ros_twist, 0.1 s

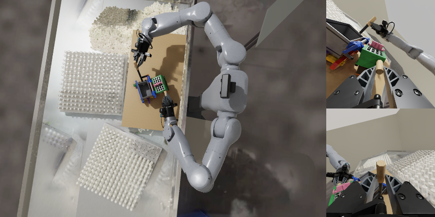R 534 -137 243, 26 95 -14, 90 -30 -32, 18. L 326 19 191, 24 -95 -18, -64 -30 71, 17. Camera 334 175 1167, 1 -7 -100, -99 -10 0

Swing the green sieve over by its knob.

right_twist: {linear: {x: 0.001, y: 0.001, z: 0.006}, angular: {x: 0.00, y: 0.00, z: 0.00}}
right_gripper: {position: 0.000}
left_twist: {linear: {x: 0.002, y: 0.006, z: -0.047}, angular: {x: 0.00, y: 0.00, z: 0.00}}
left_gripper: {position: 0.000}
